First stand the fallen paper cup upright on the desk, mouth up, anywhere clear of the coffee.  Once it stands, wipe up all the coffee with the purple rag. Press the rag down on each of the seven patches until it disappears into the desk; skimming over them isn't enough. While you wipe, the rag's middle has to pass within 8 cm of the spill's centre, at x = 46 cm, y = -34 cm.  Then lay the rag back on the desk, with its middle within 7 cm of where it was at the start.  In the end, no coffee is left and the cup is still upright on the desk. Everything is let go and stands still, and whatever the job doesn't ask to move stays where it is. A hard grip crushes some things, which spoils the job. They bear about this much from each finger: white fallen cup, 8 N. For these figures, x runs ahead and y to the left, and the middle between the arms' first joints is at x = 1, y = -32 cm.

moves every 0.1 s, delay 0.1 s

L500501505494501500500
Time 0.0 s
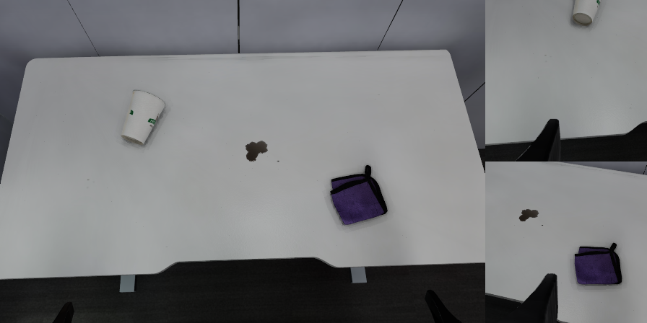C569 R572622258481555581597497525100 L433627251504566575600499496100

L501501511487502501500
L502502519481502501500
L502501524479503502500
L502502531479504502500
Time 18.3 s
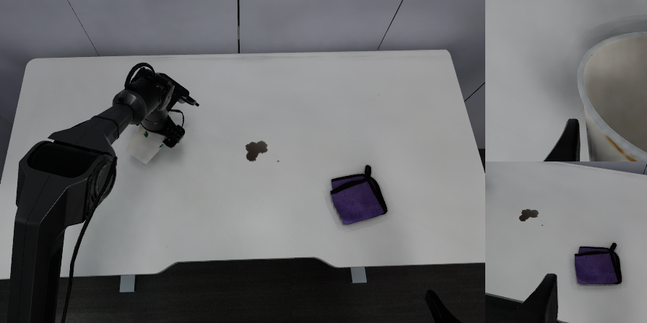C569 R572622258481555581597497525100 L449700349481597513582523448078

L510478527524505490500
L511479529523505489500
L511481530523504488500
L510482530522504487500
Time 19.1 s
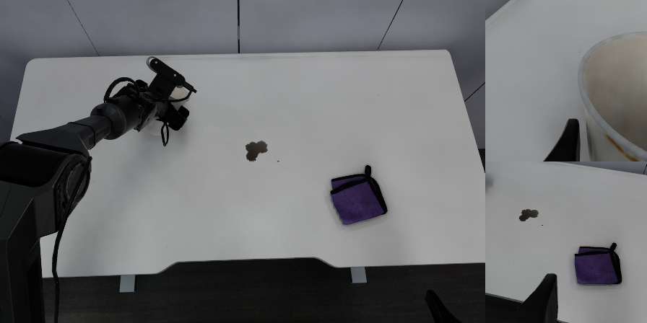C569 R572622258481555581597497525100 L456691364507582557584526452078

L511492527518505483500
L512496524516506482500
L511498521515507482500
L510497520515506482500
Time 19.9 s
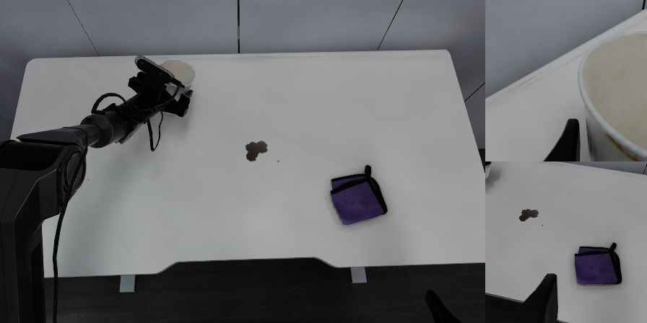C569 R572622258481555581597497525100 L461690376536554576586512451078

L505496511512506485500
L504496511513507483500
L503495508510505487500
L502495505509505488500
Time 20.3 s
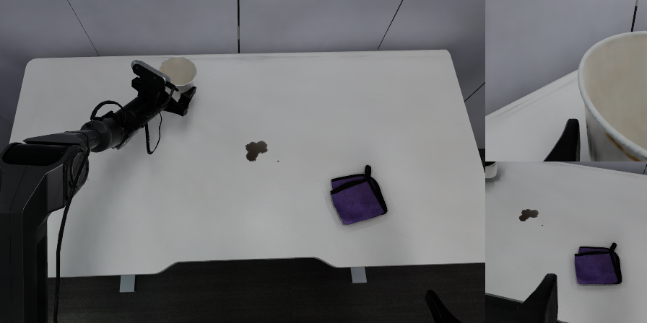C569 R572622258481555581597497525100 L463691379547539579585504447078

L502495505509506488500
L503494504508505491500
L501494502505504494500
L500494502504502497500
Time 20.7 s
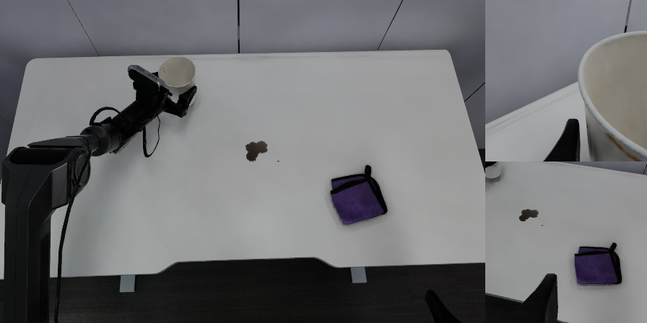C569 R572622258481555581597497525100 L464692380554528579583499444078

L500493503503501498500
L500494503503501499500
L499494503
L499495502
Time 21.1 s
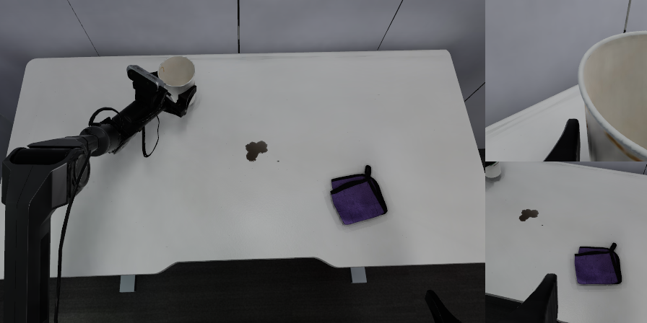C569 R572622258481555581597497525100 L464691380555526579582499443078

L500498501
hold
hold
hold
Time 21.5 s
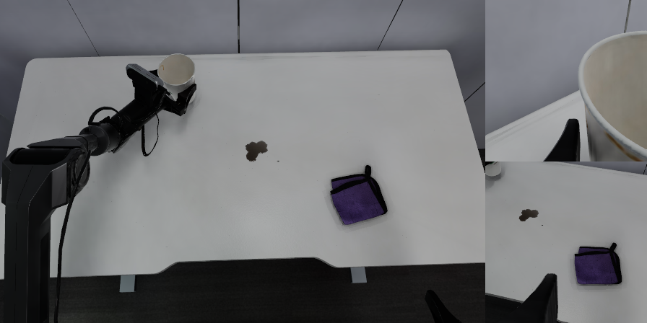C569 R572622258481555581597497525100 L464690381556525579582499443078

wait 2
L500504500
L500507500
L500509500
L500510500
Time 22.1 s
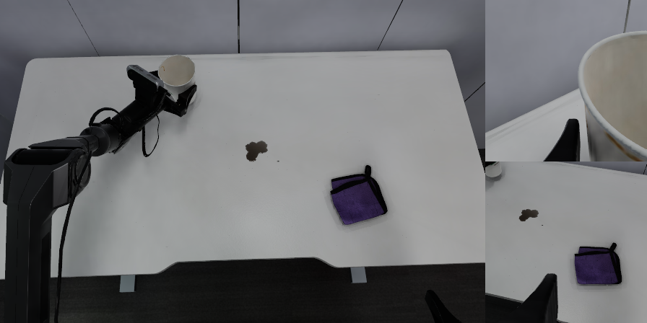C569 R572622258481555581597497525100 L464691381556525579582499443078

L499509500
L499508500
L499507500
L499504501
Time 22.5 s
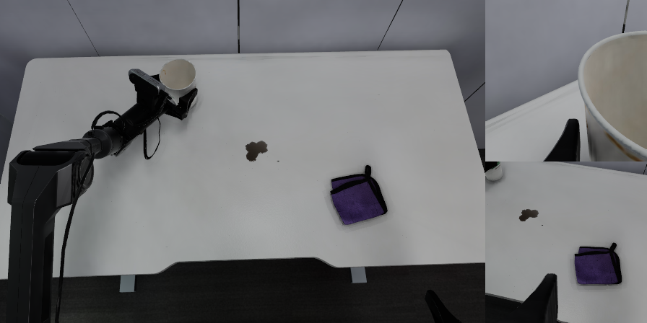C569 R572622258481555581597497525100 L464695380556525579582498442078

hold
hold
hold
L499500500500499500522
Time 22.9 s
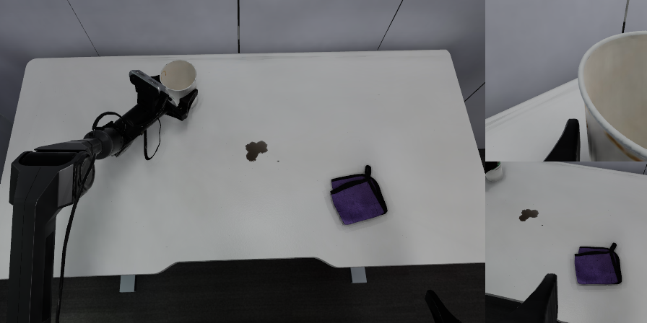C569 R572622258481555581597497525100 L464695380556525579582498442078

L499500500500500500522
L499500500500500500512
hold
hold
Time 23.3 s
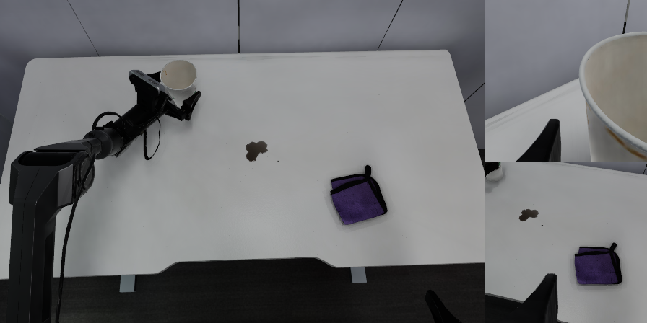C569 R572622258481555581597497525100 L464695381556525579582499442099

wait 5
R500501505495498497500 L497500495
R500502511490495494500 L493499490
R500503518486492490500 L489498484
R500502523485490487500 L486494482
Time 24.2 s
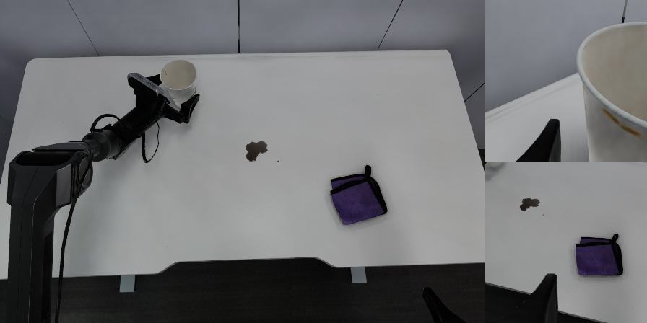C569 R572623259481562576596496528100 L463696378556525579582498442099

R500504527485489486500 L485489482
R500506528485488486500 L485487483
R501509530485487487500 L486485483
R501511531485486487500 L487483484
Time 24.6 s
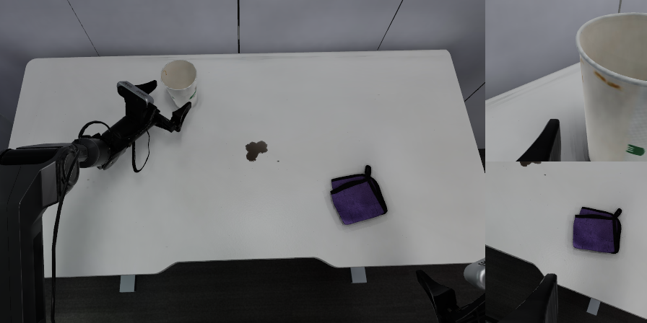C569 R572626267483579559591489541100 L458694372556525579582498442099

R501514532486484487500 L487479483
R499516532486484489500 L488476483
R499519533487483489500 L490474485
R500522534487482489500 L492474487
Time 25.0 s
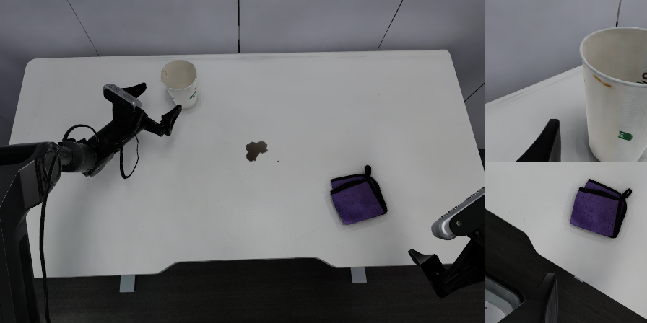C569 R572631276486590541581486557100 L454688367556525579582498443099

R500525535488481490500 L496483491
R500526535489480491500 L499491495
R499528534490480492500 L501497497
R500529533491480492500 L502498497
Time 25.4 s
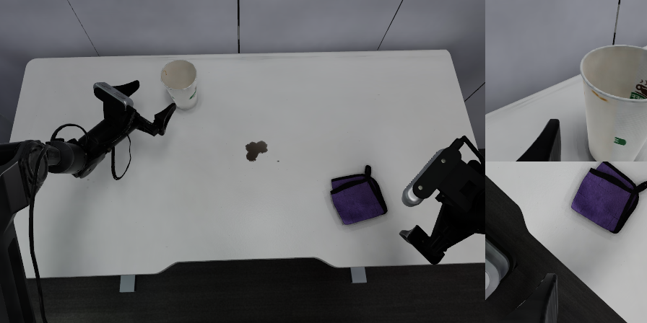C569 R571640287490597523566489574100 L452683365556524579582498443099

R500531532492479493500 L502498497
R499532531492479494500 L502498498
R499533530493478494500 L501498499
R499533529494478495500
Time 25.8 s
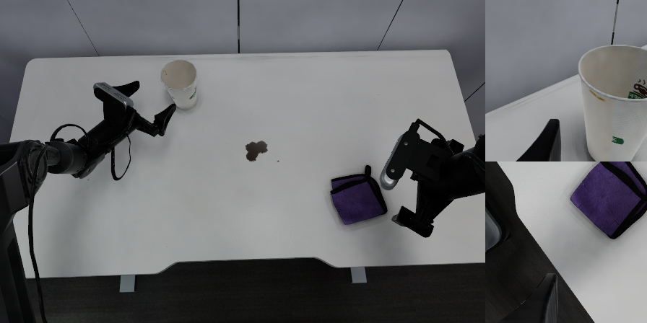C569 R571651296493599510548494588100 L452683364556524579582498443099

R500534527495477495500
R500535526496476496500
R499535523497475496500
R499531520498477497500
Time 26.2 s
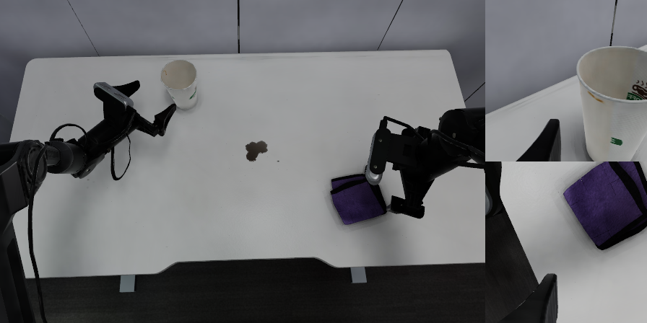C569 R571663305497600502525498597100 L452682364556524579582498442099

R499524515498481498500
R500520512499483498500
R499518509499485498500
R499516507499486498500
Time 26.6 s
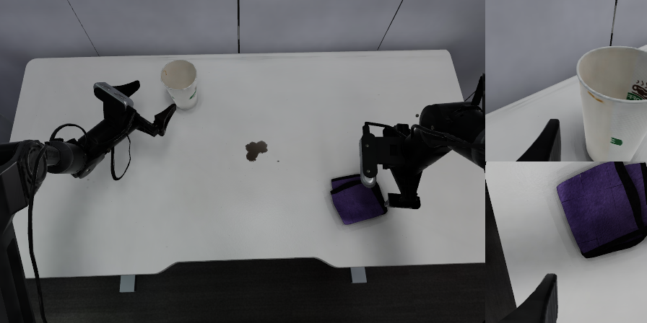C569 R571671309498600500505500600100 L452682364556524579582498442099

R499513506499488499500
R499510505499491499500
R499509504500491499500
R500509503500490499500
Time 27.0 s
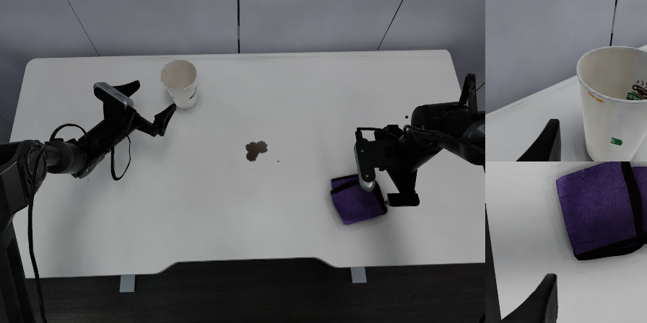C569 R571675310499600498493501600100 L452682364556524579582498442099

R500510503500489499500
R499511502499489499500
R499508502499492499500
R499505502499495500500
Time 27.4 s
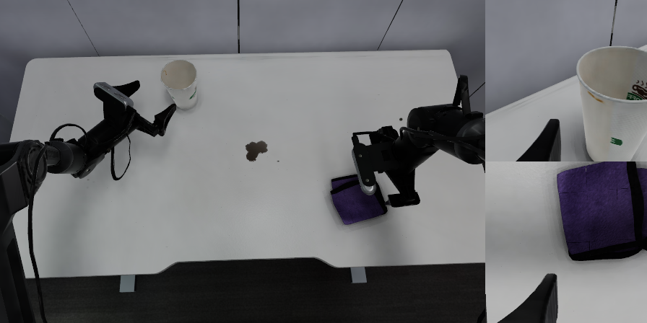C569 R571678311500600498484502599100 L452682364556524579582498442099

R499503501
R499502501
R499502501
R499502501
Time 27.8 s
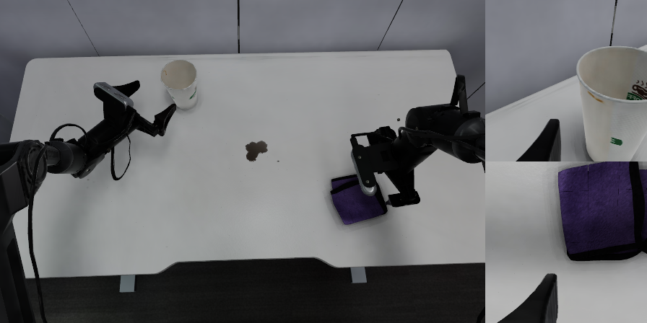C569 R571678311500600498481502598100 L452682364556524579582498442099

hold
hold
hold
hold
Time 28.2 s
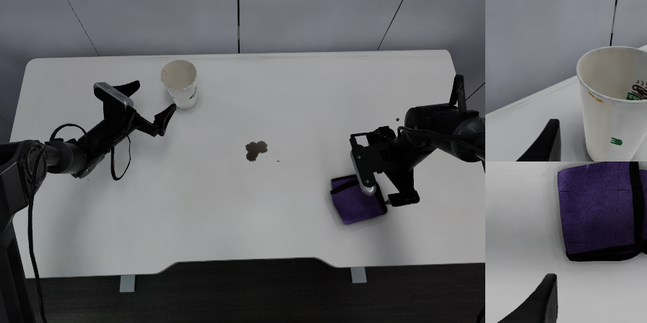C569 R571678311500600498480502598100 L452682364556524579582498442099

R500510500
R499521501
R498532502501499500500
R498539501
R498542499500498500500
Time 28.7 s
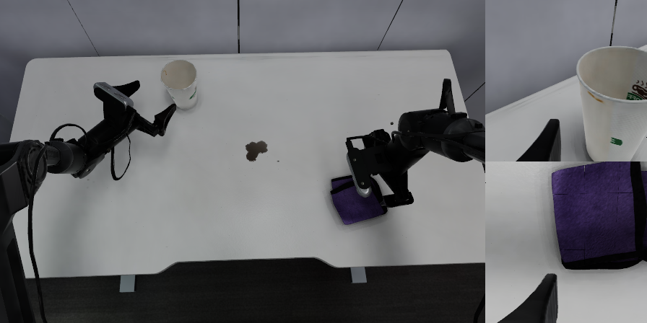C569 R570685313500600498480502598100 L452682364556524579582498442099

R499543498
R499541497
R500537497
R500528498
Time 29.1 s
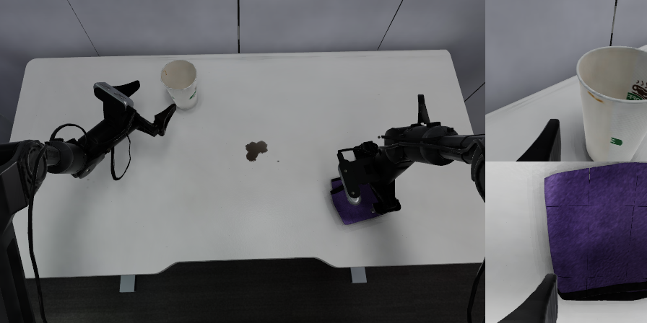C569 R570700312500600498478502598100 L452682364556524579582498442099

R500523499
R499519500
R499516501
R499513501
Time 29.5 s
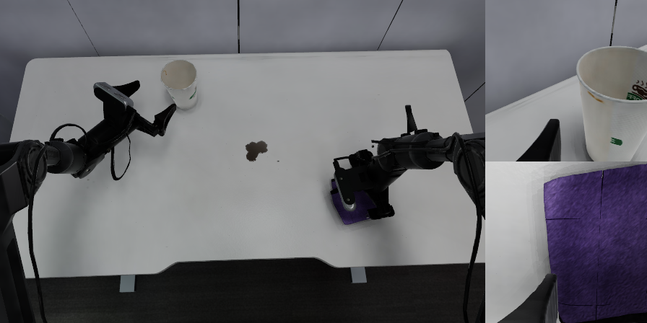C569 R570708312500600497478503598100 L452682364556524579582498442099

R500510501
R500509501
R500508501
R500508501
